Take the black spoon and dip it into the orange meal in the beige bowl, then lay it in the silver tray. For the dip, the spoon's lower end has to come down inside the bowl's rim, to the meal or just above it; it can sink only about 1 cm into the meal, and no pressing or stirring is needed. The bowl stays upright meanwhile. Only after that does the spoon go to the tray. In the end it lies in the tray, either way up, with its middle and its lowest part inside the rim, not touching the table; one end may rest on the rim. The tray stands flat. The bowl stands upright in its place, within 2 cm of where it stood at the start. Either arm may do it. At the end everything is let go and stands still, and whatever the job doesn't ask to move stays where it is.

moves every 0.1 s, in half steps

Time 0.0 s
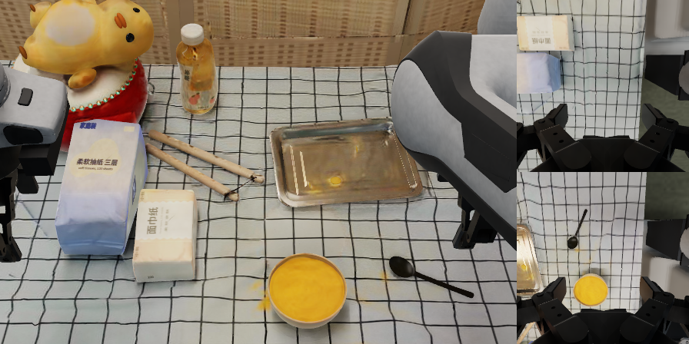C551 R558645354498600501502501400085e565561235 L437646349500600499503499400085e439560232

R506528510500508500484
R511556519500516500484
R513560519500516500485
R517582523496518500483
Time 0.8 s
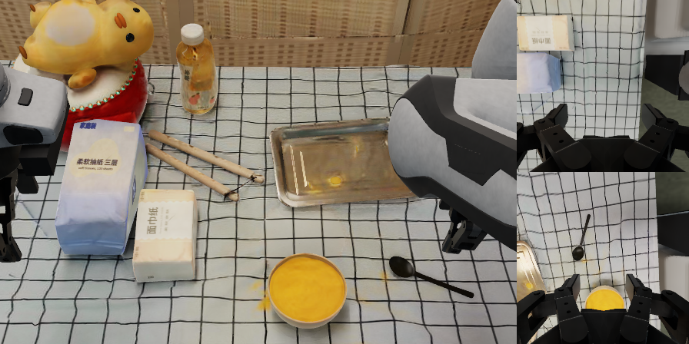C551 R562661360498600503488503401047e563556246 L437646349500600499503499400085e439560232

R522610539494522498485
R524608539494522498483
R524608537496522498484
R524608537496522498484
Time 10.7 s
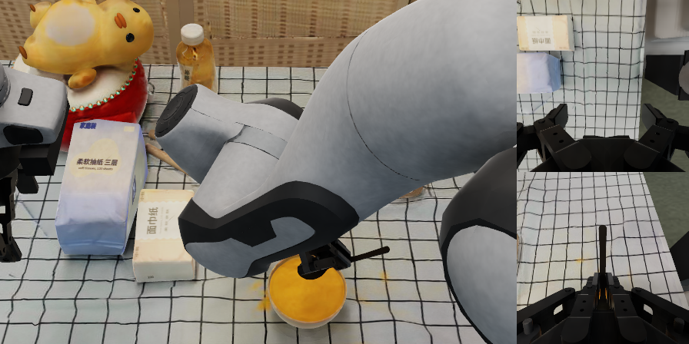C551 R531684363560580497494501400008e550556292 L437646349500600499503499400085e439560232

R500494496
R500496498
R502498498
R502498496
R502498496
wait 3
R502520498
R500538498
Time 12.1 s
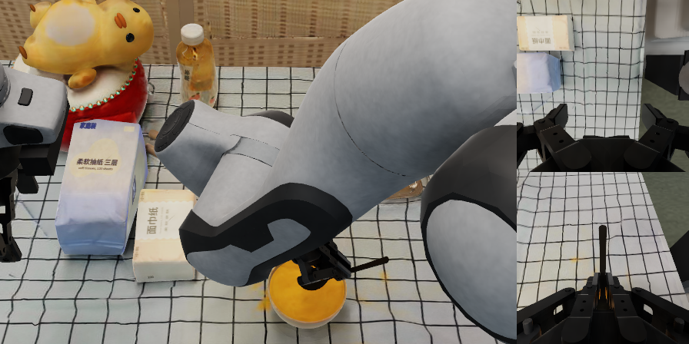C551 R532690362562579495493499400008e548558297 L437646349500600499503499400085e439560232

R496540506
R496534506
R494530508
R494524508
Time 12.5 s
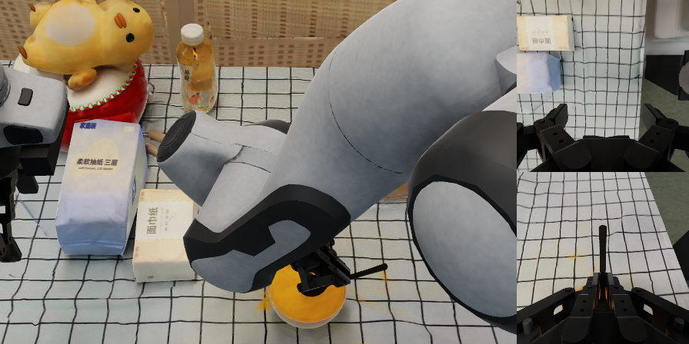C551 R532694362562579495493499400008e547559300 L437646349500600499503499400085e439560232

R494524508
R494526508
R494522508
R494520508
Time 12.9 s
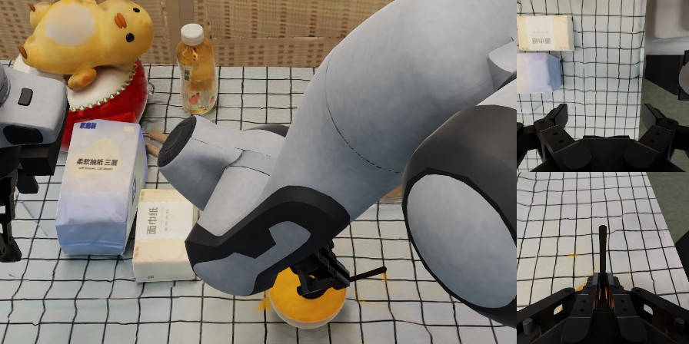C551 R532695362562579495493499400008e547559301 L437646349500600499503499400085e439560232

R494516508
R494512508
R494512508
R494512508504500504492
R494512508
R494512508
R494510508
R494510508
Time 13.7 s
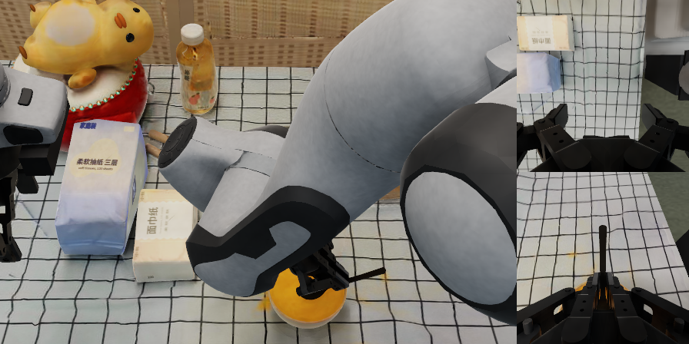C551 R532696362561579495493499400008e547559301 L437646349500600499503499400085e439560232

R496510506
R498508506
R498508506
R498508504
R496508504
R496508504
R496508504
R496508504
R496508504
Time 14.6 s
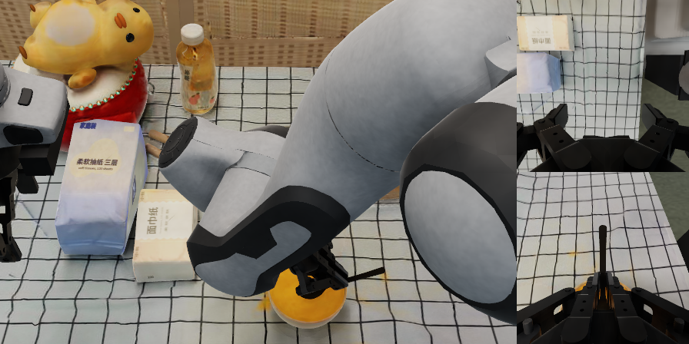C551 R532696362561579496493500400008e547560302 L437646349500600499503499400085e439560232

R498508504
R500506502
hold
hold
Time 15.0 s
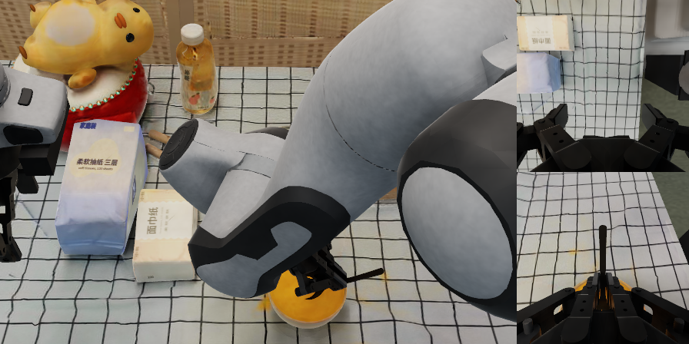C551 R531697362560580496493500400008e547560302 L437646349500600499503499400085e439560232

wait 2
R502476506502500508492
R501454512501500516492
R508426544501500524492
R515404569501500530492
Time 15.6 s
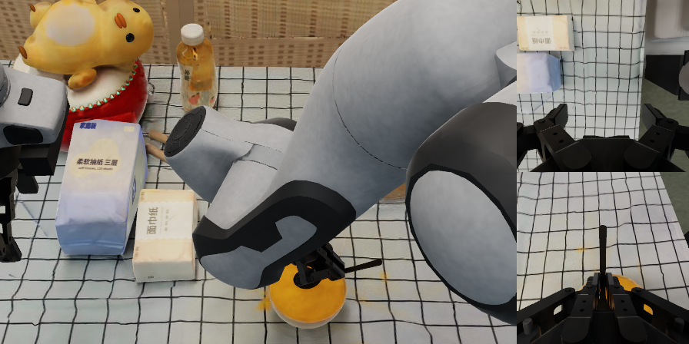C551 R531694367556583498494502400008e548559300 L437646349500600499503499400085e439560232

R520410585499500530492
R522428587499500528492
R516452581497500526492
R510478577495500526492
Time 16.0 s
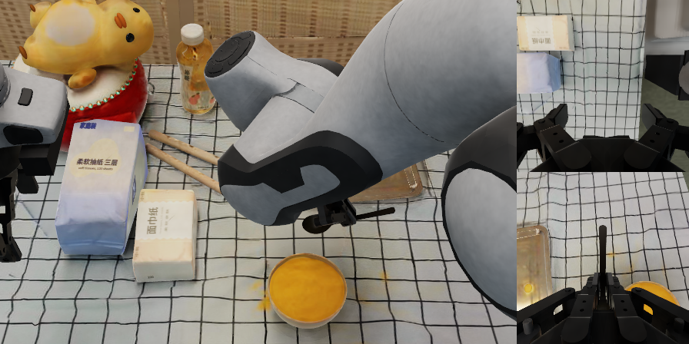C551 R535683382546589501494504400008e552557297 L437646349500600499503499400085e439560232

R506492576493500526492
R504502580493500526492
R504512586491500526492
R502518592493498526492
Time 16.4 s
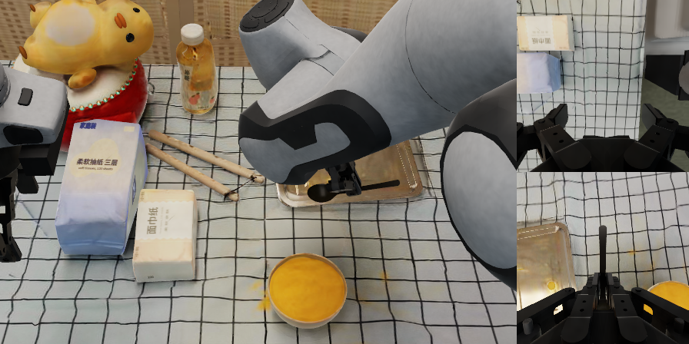C551 R538682394538593501493504400008e554559302 L437646349500600499503499400085e439560232

R502522592493498526492
R502528594493498526492
R502532592493498526492
R500532592495498526492
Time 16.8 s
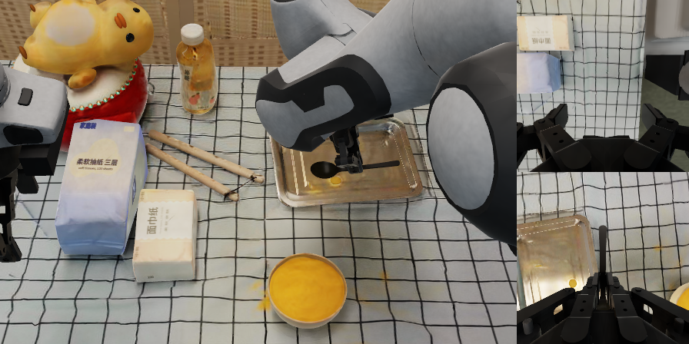C551 R540686408530596500493503400008e555563312 L437646349500600499503499400085e439560232

R500538590497498528492
R498542590497498528492
R500544586497498528492
R498552582497498528492
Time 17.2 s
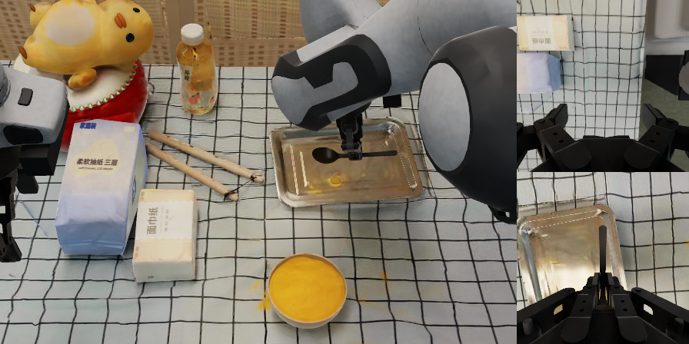C551 R542693420520598500493502400008e557570322 L437646349500600499503499400085e439560232

R496560578497498528492
R495560572499498526492
R491544554499498522492
R488538541499498524492
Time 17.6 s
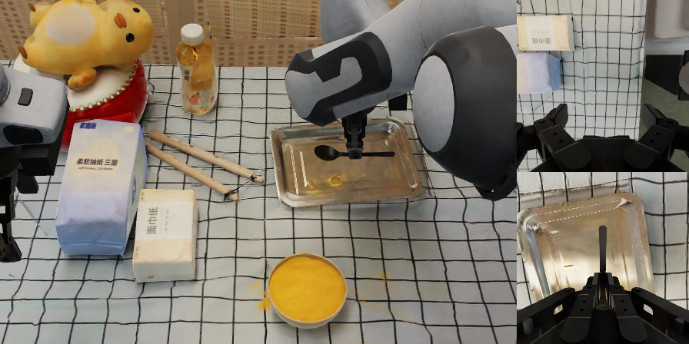C551 R544704429513599500492501400008e559578331 L437646349500600499503499400085e439560232

R484530531499498524492
R485524525499496524492
R485518523501496522492
R485510519501498520492
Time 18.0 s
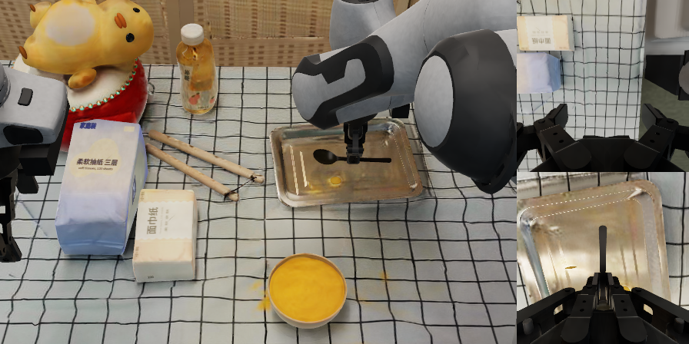C551 R544710431507600500493501400008e560582335 L437646349500600499503499400085e439560232

R485506517499498518492
R483504513499498516492
R483504513499498514492
R483504513501498514492
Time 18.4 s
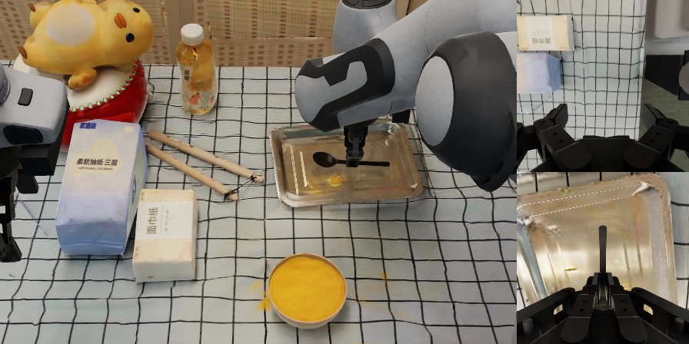C551 R544712432506600500492500400008e561584336 L437646349500600499503499400085e439560232

R485502513501498512492
R485502511501498512492
R487496511499498512492
R487494511499498512492
R487494511499498512492
R488494509499498512492
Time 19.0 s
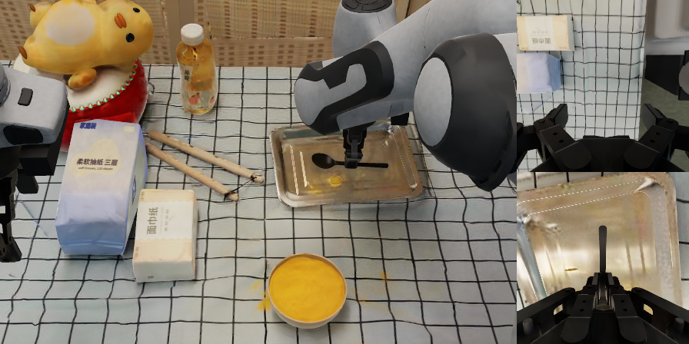C551 R543714432505600500492501400008e561585337 L437646349500600499503499400085e439560232

R488494509499498512492
R490494508500498510492
R490494508500498508492
R490494506500498508492
R490494506500498508492
R490494506500498508492
R490494504500498508492
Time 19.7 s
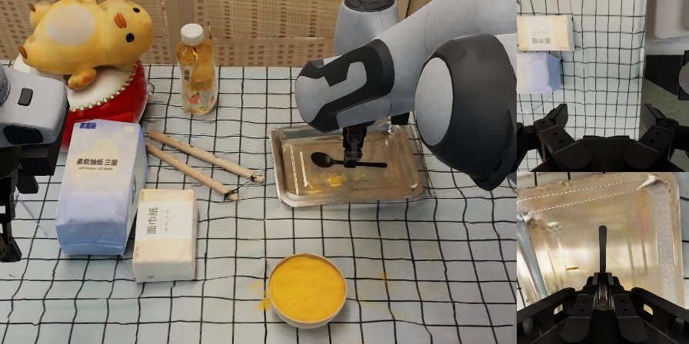C551 R543714433503600500492500400008e561585337 L437646349500600499503499400085e439560232

R490494504500498508492
R494494504500498506492
R494492504500498506492
R494492504
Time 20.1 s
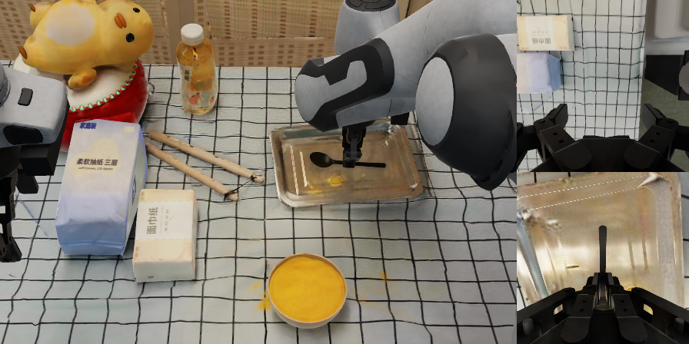C551 R543714433502600500493500400008e561585337 L437646349500600499503499400085e439560232

R494492504
R494492504
R496492504
R498494502
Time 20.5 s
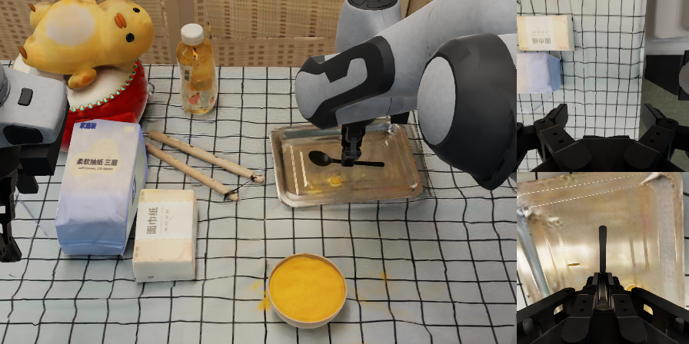C551 R542714434501600500493500400008e562585337 L437646349500600499503499400085e439560232

R498496500
R498496498
R498496498
R498496498
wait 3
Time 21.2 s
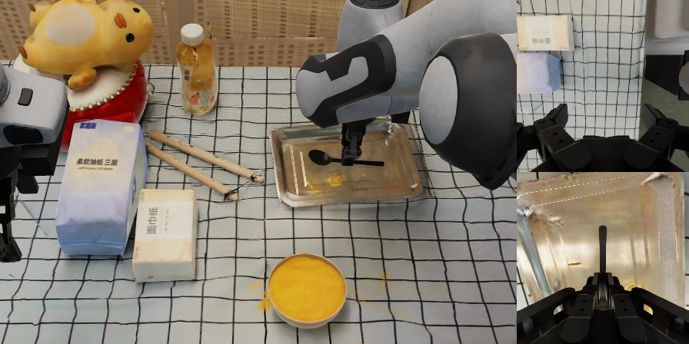C551 R542714434500600500493500400008e562585337 L437646349500600499503499400085e439560232

hold
R500498498500500500522
R500498498500500500522
R500498498500500500522
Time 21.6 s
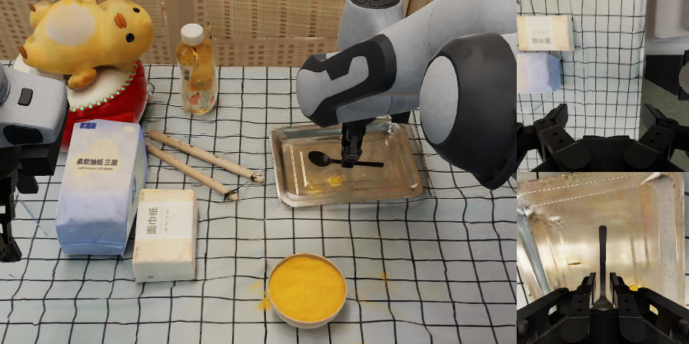C551 R542713434500600500493500400023e562585337 L437646349500600499503499400085e439560232

R500498498500500500512
hold
hold
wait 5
R500478498500500500515
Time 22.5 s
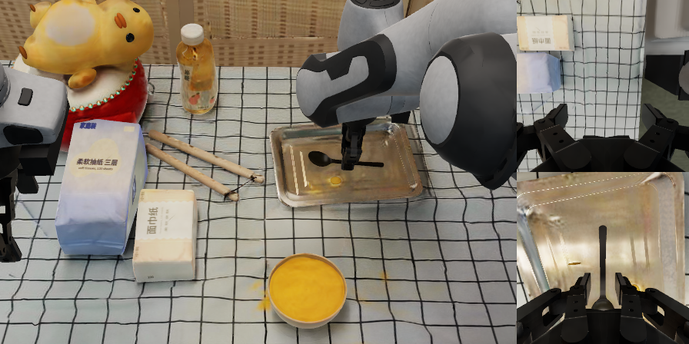C551 R542713434500600500493500400030e562585337 L437646349500600499503499400085e439560232

R500458498500500500515
R502420492500500498535
R505388486498500498523
R508368466498500498540
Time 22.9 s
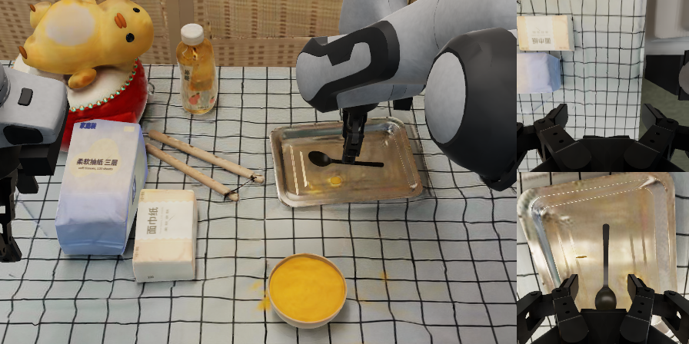C551 R542704435499600501493501400061e562581334 L437646349500600499503499400085e439560232

R508362450498500498527
R508402448498500498520
R510446452496500498511
R508484462
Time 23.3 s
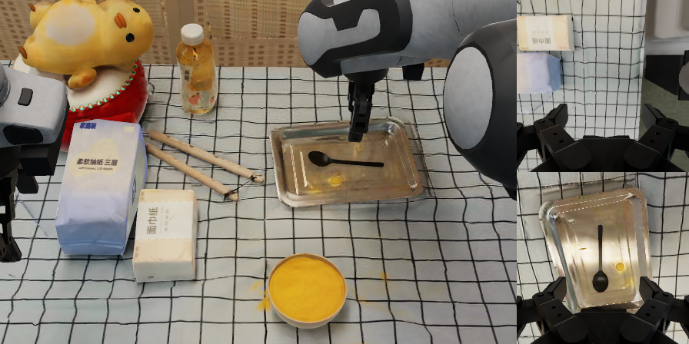C551 R542688432499600502493502400084e562573326 L437646349500600499503499400085e439560232

R507506472
R505512478
R505510484
R505506488
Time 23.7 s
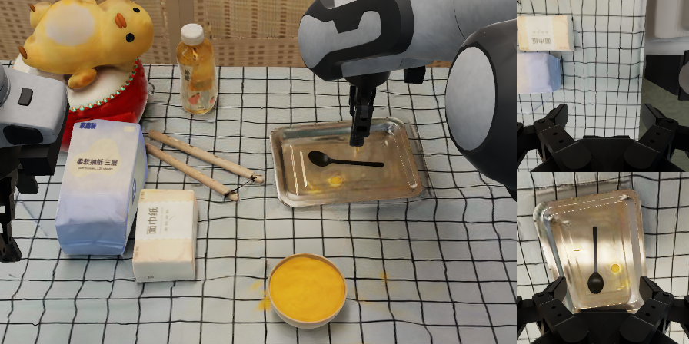C551 R542689430500600501494501400084e562572325 L437646349500600499503499400085e439560232

R504504490
R504504490
R504504490
R502504490
R502502492
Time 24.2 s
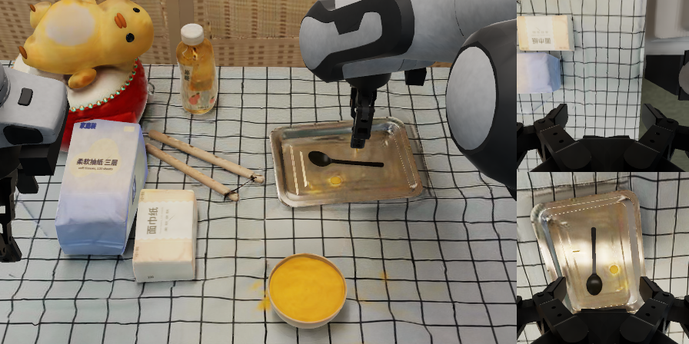C551 R543690429500600500493500400084e562572325 L437646349500600499503499400085e439560232

R500500494
R500498496
R500496496
R500496498
R500496498
R500496498
R500496498
R500496498
R500496498
R500496498
R500496498
R500498498
hold
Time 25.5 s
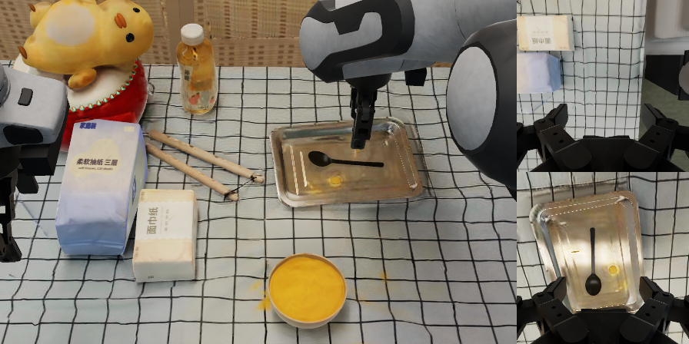C551 R543689429500600500493500400084e562572325 L437646349500600499503499400085e439560232

hold
hold
hold
hold
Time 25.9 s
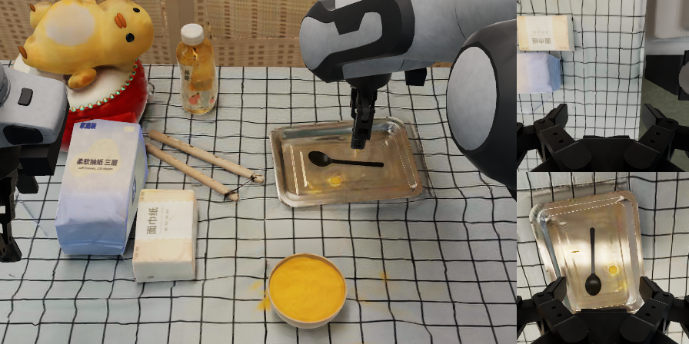C551 R543689429500600500493500400084e562572325 L437646349500600499503499400085e439560232

hold
hold
hold
hold
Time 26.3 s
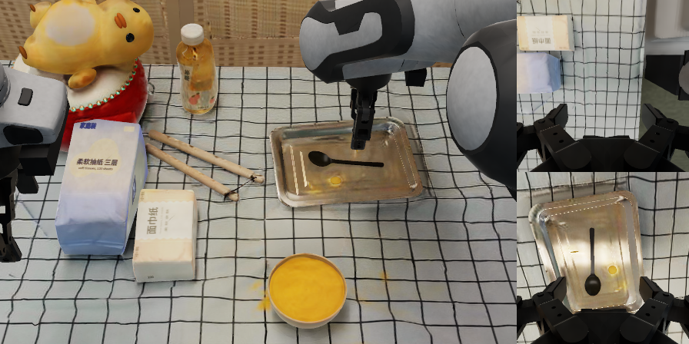C551 R543690429500600499493499400084e562572325 L437646349500600499503499400085e439560232

done
